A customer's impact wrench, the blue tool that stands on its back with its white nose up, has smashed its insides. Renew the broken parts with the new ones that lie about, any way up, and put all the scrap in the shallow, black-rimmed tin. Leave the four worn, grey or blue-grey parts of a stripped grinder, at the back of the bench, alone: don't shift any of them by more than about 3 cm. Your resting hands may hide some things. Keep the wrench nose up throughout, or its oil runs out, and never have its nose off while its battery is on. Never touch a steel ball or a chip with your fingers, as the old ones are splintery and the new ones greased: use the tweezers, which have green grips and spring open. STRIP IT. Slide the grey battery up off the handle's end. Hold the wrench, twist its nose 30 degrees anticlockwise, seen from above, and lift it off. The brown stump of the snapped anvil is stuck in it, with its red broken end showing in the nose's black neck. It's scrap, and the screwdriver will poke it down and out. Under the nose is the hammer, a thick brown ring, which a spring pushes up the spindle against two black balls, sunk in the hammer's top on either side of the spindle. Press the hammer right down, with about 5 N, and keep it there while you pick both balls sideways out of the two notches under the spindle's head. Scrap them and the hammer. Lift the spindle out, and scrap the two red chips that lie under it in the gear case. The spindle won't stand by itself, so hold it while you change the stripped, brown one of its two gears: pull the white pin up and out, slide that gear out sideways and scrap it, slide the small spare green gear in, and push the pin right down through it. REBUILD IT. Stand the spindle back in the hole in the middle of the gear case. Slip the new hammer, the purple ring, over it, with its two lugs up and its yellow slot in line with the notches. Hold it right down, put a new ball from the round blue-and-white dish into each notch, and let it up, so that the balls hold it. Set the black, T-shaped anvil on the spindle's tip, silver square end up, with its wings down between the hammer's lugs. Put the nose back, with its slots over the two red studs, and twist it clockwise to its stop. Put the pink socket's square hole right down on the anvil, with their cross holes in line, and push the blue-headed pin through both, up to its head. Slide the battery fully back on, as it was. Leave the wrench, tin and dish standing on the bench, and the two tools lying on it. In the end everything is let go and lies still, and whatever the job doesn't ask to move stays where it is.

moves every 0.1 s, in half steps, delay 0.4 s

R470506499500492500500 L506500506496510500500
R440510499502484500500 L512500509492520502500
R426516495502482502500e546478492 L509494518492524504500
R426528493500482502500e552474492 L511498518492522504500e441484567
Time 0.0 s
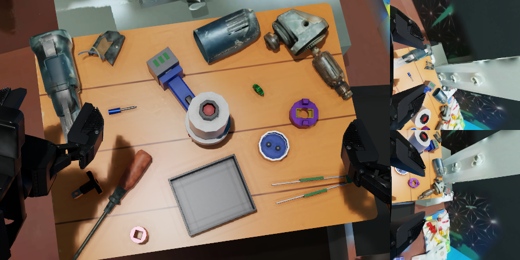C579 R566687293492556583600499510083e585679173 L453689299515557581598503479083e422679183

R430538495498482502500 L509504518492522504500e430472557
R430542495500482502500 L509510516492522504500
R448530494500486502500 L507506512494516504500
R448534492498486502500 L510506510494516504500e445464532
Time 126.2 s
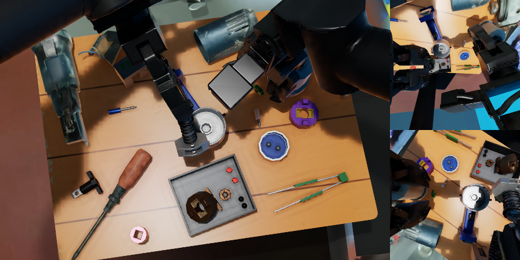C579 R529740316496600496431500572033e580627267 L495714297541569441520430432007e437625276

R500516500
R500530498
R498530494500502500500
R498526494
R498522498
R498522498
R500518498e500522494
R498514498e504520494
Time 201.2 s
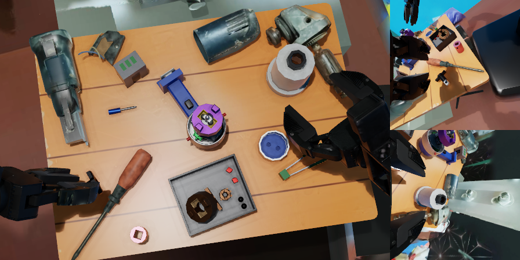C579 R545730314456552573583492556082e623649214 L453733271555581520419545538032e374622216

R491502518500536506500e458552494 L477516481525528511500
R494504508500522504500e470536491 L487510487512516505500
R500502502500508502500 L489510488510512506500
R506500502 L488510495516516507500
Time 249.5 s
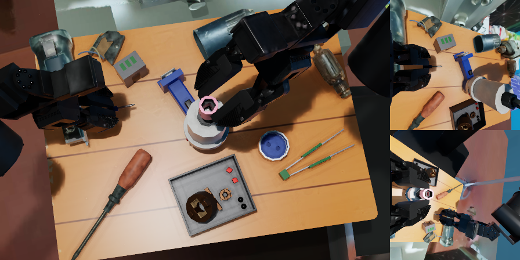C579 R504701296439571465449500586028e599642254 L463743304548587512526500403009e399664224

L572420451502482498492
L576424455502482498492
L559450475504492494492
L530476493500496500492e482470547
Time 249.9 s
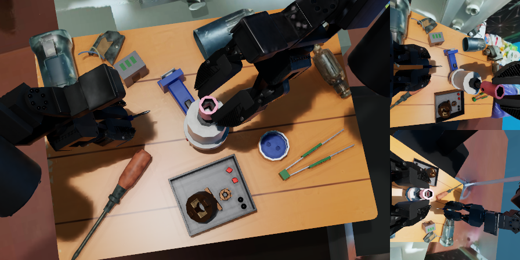C579 R504701296440571465449500586028e599642254 L473725295545587519539500408009e399666220

L514490499498494504492e465446568
L510482502498494504492e467444570
L512474501500494502492e478456557
L514474499e488468545
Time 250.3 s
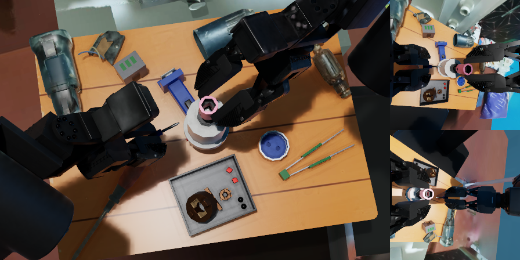C579 R504701296440571465449500586028e599642254 L485715288546585524546500411009e406671222

L514478501e497482530
L512488501500498500492
L512492501
L510494502
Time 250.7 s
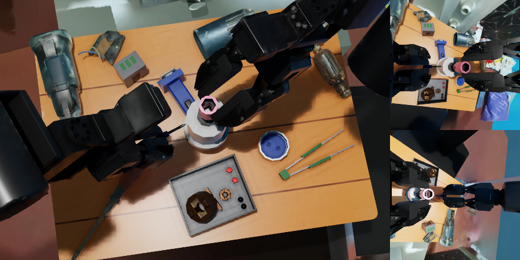C579 R504701296440571465449500586028e599642254 L487714287544586525549500413009e403665229

L504496502
Le492490506
Le492490504
hold
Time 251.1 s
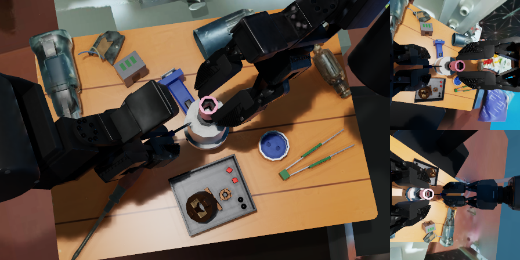C579 R504701296440571465449500586028e599642254 L489712287544586525550500414009e403664233

hold
hold
hold
R498506500500498500490
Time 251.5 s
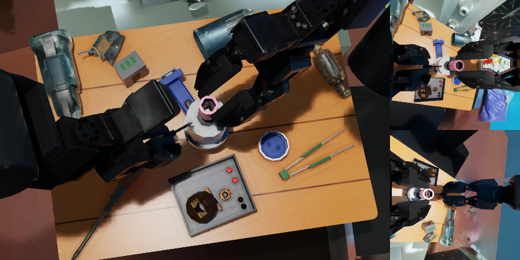C579 R504701296440571465449500586028e599642254 L489711287544586525550500414009e403663234

R498510500502494500490
R500512500
R502512500
R500514500
R500516498
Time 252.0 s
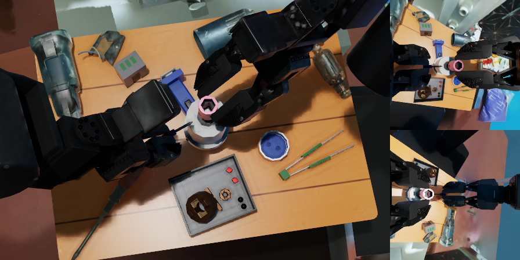C579 R504701296440571464448500586028e598642254 L489711287544586526550500414009e403663234

R500516498
R500516500
R498512500
R500512500
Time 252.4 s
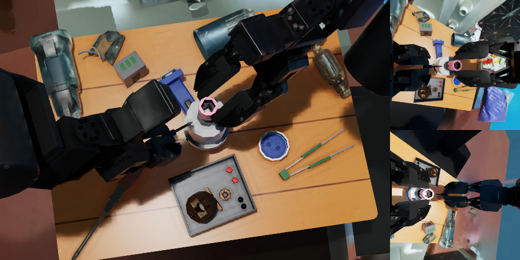C579 R504704296441572463447499585028e597643254 L489711287544586526550500414009e403663234

R500514500
R500512498
R498506498
hold
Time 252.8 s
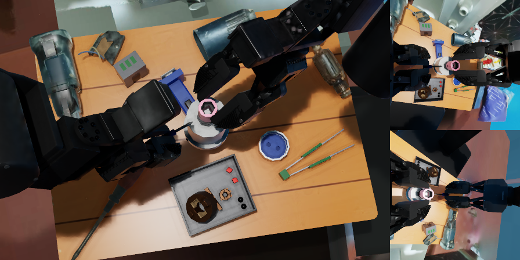C579 R504706296441572463447499585028e596644254 L489711287544586526550500414009e403663234

hold
hold
hold
hold
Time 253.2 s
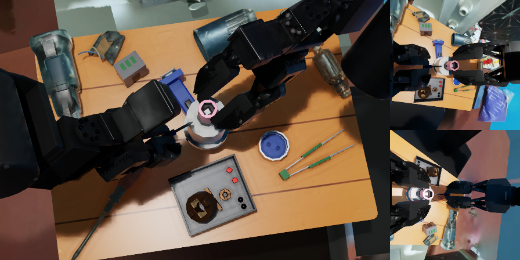C579 R504707296440572463447499585028e596645254 L489711287544586526550500414009e403663234

hold
R500500500
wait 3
L504502504500496500492
L508502506502494500492
L510502502
L510502500e491484512
L510502504500498500492e487478519
L504502504
L506502504
L508500506
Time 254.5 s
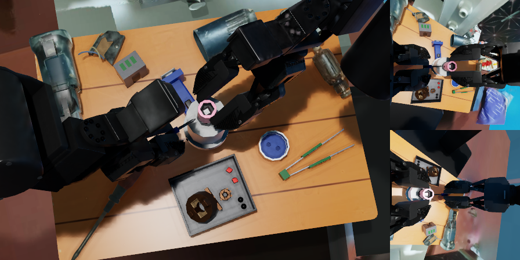C579 R504707296440572463447499585028e596645254 L491711288543586528552501415009e405665234

L512500507e491476520
L512500507e485468525
L508500508
L506500504
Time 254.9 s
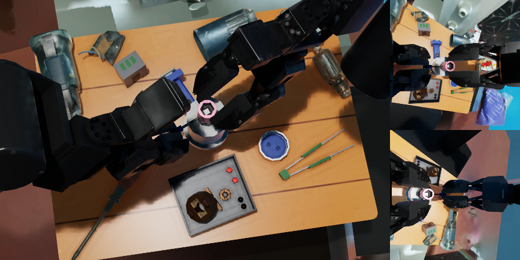C579 R504707296440572463447499585028e596645254 L492712289543586528553501415009e404661237

L508500504
L508500506e491474520
L512500507e489468525
L504500506
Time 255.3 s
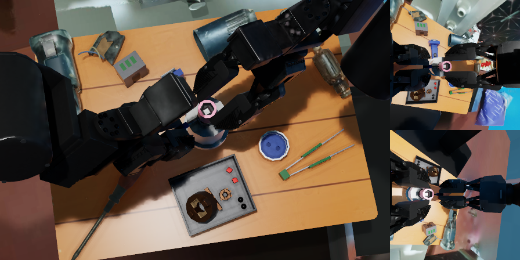C579 R504707296440572464447499585028e596645254 L494712290543586528553501415009e403658241

L506500504
L508500506
L512500507e501484516
L508500504e495480514
